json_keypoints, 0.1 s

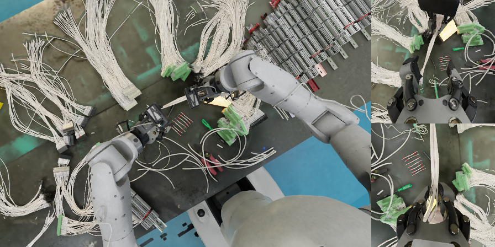R 482 -65 159, 22 54 -81, 97 -19 13, 19. L 459 80 240, 22 -77 -59, -97 -15 -17, 61. Camera 345 65 921, 8 -5 -100, -53 -85 0
{"right": {"points": [455.5, -129.4, 256.7, 462.7, -60.8, 156.5, 500.8, -68.3, 161.8]}, "left": {"points": [433.1, 173.1, 310.9, 420.0, 74.3, 232.8, 498.8, 86.1, 246.5]}}

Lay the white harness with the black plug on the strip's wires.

{"right": {"points": [456.4, -127.0, 258.4, 471.5, -60.3, 159.3, 491.0, -63.4, 162.2]}, "left": {"points": [440.2, 162.1, 307.2, 423.1, 64.9, 228.1, 501.3, 73.0, 241.4]}}
